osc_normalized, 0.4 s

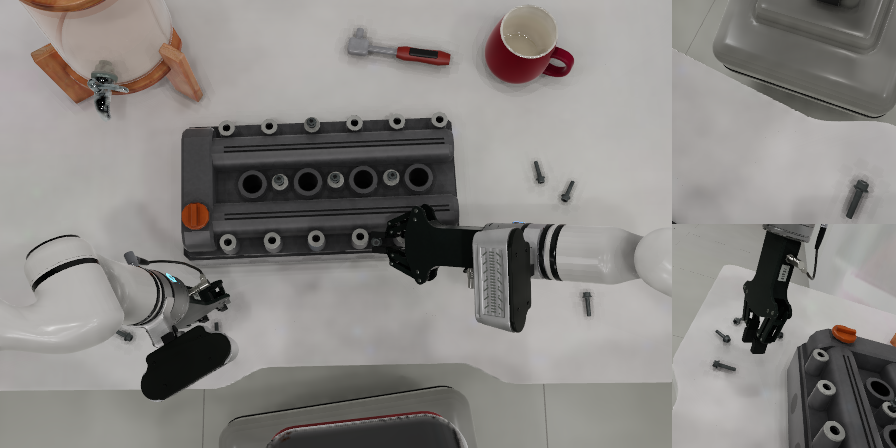R 301 -59 133, 24 78 -58, 94 -4 33, 12. L 247 164 66, 1 -18 -98, -40 90 -17, 22. Camera 160 12 972, 20 -2 -98, -10 -99 0

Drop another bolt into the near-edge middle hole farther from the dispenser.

[0.034, 0.062, -0.027, 0.160, 0.180, -0.264, 1.00, -0.039, 0.014, -0.074, 0.130, -0.135, -0.248, 0.26]
